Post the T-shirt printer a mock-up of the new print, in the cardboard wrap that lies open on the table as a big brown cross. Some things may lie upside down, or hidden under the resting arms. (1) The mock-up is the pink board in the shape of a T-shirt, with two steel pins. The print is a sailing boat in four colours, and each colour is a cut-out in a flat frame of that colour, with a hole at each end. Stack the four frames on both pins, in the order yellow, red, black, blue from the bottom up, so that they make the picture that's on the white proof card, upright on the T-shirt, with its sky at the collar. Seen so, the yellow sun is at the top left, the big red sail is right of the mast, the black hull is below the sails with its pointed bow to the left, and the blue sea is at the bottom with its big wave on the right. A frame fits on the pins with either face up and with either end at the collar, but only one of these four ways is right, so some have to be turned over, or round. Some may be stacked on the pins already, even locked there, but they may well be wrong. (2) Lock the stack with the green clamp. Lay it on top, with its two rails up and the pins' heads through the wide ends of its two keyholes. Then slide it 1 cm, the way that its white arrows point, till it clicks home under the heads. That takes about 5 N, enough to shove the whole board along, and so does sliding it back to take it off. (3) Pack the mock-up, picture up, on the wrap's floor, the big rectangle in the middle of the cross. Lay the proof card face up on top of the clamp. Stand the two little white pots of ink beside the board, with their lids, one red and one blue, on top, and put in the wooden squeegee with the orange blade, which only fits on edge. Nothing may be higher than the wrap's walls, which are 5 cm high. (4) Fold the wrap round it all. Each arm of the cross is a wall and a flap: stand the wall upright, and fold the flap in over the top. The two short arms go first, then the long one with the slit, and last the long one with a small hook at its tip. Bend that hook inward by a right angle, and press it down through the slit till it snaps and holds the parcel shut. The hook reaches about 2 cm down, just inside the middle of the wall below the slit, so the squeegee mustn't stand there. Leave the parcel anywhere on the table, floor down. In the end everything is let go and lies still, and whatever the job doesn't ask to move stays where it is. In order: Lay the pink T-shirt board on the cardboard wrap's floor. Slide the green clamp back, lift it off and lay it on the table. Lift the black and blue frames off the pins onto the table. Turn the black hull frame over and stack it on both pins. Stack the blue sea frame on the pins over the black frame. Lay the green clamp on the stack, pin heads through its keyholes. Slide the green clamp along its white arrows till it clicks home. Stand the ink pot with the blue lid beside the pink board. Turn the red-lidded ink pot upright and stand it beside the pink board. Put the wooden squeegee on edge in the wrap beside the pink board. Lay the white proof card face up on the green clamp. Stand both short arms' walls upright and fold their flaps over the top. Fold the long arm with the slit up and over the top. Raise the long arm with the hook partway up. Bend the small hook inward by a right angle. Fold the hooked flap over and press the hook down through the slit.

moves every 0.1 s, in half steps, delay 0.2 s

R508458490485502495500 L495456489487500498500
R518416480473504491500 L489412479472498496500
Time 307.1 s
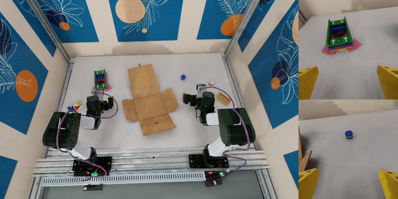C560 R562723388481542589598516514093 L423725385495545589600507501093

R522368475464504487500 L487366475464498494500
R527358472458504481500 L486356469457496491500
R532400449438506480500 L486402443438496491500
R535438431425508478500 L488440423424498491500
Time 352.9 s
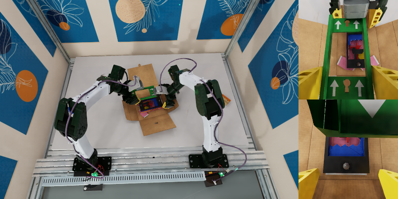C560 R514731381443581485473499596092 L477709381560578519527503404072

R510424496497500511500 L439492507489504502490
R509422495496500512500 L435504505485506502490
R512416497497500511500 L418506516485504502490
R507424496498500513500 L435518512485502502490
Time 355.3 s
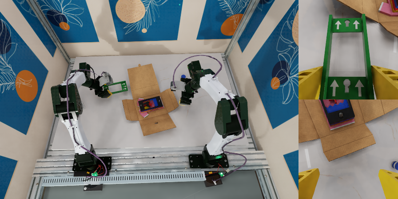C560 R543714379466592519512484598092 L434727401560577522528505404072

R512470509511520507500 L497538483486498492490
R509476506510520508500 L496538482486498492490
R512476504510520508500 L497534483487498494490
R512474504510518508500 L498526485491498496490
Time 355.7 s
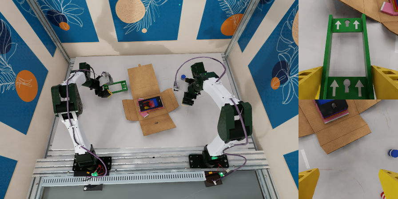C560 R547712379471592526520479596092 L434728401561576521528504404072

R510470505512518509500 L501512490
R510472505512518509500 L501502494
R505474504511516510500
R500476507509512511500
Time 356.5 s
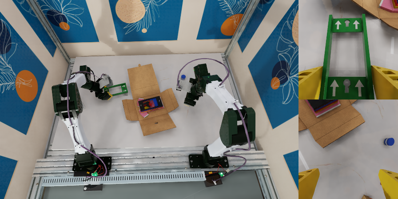C560 R551711379476591533529475592092 L434731399562576519529500404072

R490480504505504511500
R489486502504502510500
R489494502500500507500
R493496500
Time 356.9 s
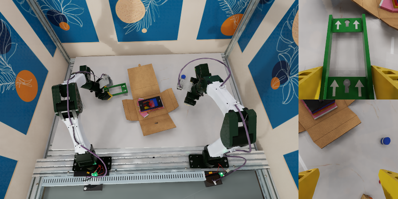C560 R551709379475590536532473591092 L434731399562576519529500404072

R496498500
hold
hold
hold
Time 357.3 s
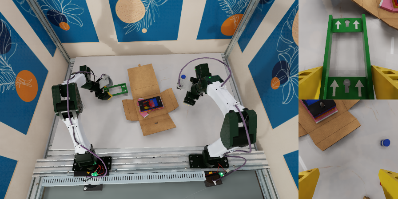C560 R550709379472589535532474591092 L434731399562576519529500404072

hold
L501508502501500497490
L501518502501500494490
L501520502
L503524501
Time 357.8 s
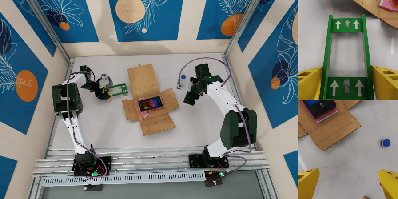C560 R550709379472589535532474591092 L434732399562576519529500404072

L504526502
L504530500
L504532500
L504530500
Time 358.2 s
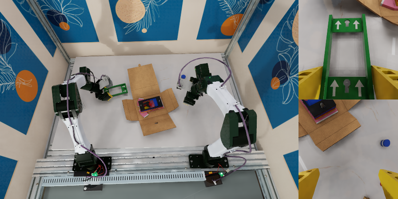C560 R550709379472589536532474591092 L433734399563575520529501404072

L503524501
R501504497 L503518501
R501504497 L504514500
R501504497 L503514498
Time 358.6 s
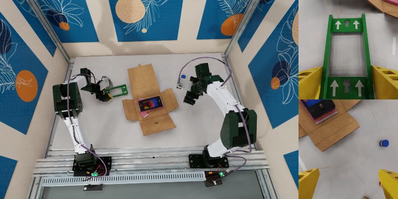C560 R550708380472589536532473591092 L433736399563575520529501404072

R502504499 L503514498
L503512498
L503508498
hold
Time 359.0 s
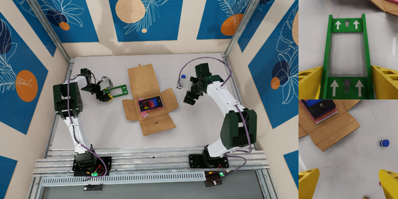C560 R550708379472589536532474591092 L434738399564575519529500404072

hold
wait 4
R470502497497490499500 L502500499500502500517
R440504495493480500500 L502500499500502500517
R417506495490472499500 L500500500500502500512
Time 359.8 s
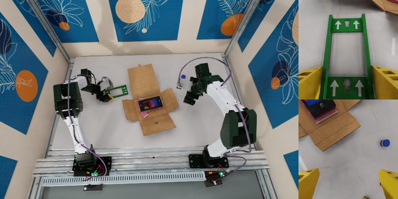C560 R550709379472589535532474591092 L434738399564574519529500404073

R428502493493476500500
R427504489491476501500 L500480500
R423504486488474500500 L500462500
R407504487487468501500 L499446498
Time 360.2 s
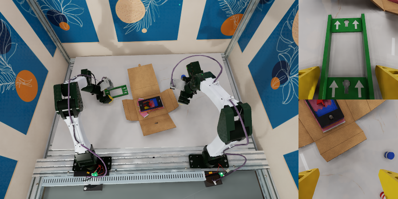C560 R540710380470591528522478595092 L434738399565574519528500404087

R400506482485464502500 L500430500
R402506478484464501500 L500418500
R404506477484466501500 L500408500
R403506476482466502500 L505406485506496510500
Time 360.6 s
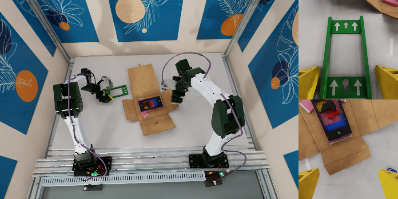C560 R526711381467593518507483598092 L434736399565574517528497404087

R403508473481466500500 L511408472507494519500
R406508469481466500500 L512418459506490525500
R405510467480464498500 L514434454503486531500
R405512465477464498500 L507450454501482532500
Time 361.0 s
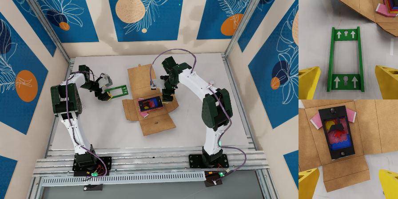C560 R513711382466593510494487599092 L435727397563575520529501404087

R411512466477464498500 L499454461504478533500
R442538463482474497500 L493452469511476533500
R473558460485484498500 L490452476514476531500
R493566462486490497500 L489452483515476528500
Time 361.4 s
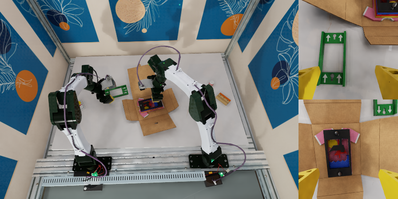C560 R497713382466594498476493597092 L439721387552583520532503405087

R493566474490492499500 L488456491515476524500
R487550482495494503500 L487464498514480519500
R484536486496494505500 L486464497516480518500
R486526485496494505500 L488464496516480518500
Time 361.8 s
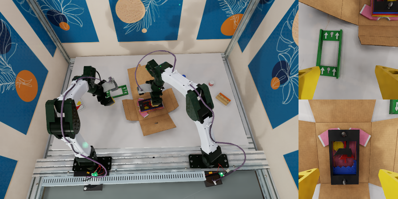C560 R498720379469595493475498597092 L440717383543587525537508408087

R486520485496494505500 L491460496518480517500
R488520481495494503500 L491456501519482516500
R490518480494494501500 L489458502518482515500
R490518480494494501500 L488460500518482515500
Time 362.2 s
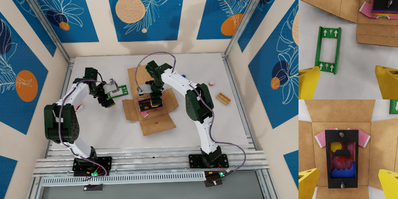C560 R497721379468594494475497597092 L441716380538588529541512409087

R491514482494496501500 L488462500518482515500
R491512485496496500500 L488464503517484513500
R492508491 L487466510516486511500
R495504496 L485470514515486509500
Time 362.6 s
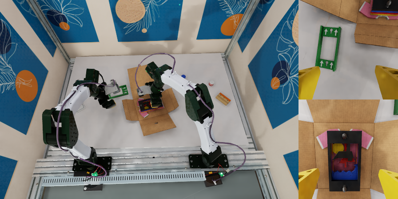C560 R497723377467594491473499596092 L441714377534589532543515411087

L485472514514488508500
L487470513516490507500
L488470512516490507500
L490472511513492506500
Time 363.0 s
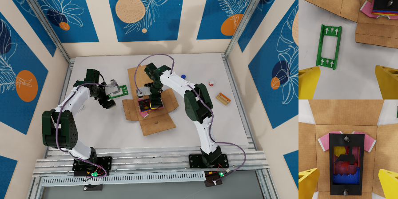C560 R496724377467594491472500596092 L441714378532589533545517412087

L493482511509494504500
L495494508
L498500504
hold
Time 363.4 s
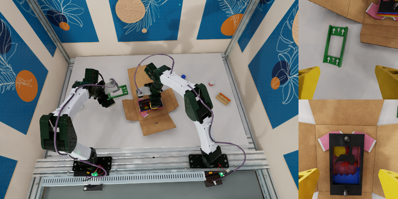C560 R496724377467594491472500596092 L439710379528588539547523415087

hold
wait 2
R509512499500502500500
R512524497
R515526498500504500500
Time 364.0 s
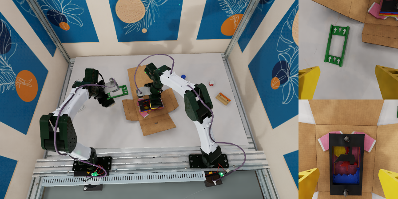C560 R496724377467594491472500596092 L439710379528587540548523415087

R509514506504504502500
R503504512506504506500
R500500514506504506500
R498494513506502506500
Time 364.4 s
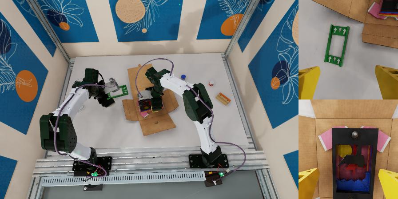C560 R498731374469594489472502596092 L439710379528587540548523415087

R498496513505502504500
R499500510
R503504508
R501502506
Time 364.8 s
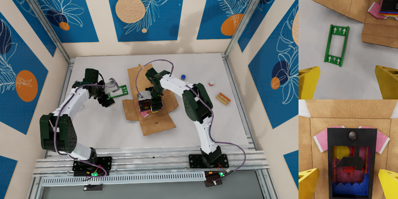C560 R497732375468594490472501596092 L439711379528588540548523415087

R501500506
R503496508
R504496507
R503496505
